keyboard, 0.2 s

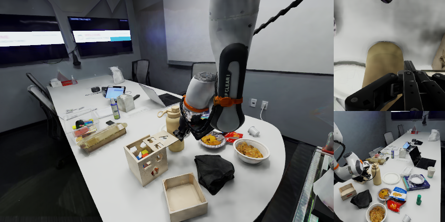R 34 417 565, -24 92 30, -78 0 -63, 0. Camera 542, -4 42 91, 100 9 0

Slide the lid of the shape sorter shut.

> a18 s13 k3 l2 x1
